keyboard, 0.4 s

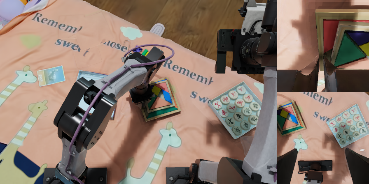R 260 554 272, 1 89 46, 100 -1 -1, 87. L 27 845 255, -2 100 -2, 95 3 31, 8. Camera 879, 2 94 34, 100 -2 0

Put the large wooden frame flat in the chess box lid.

L> x8
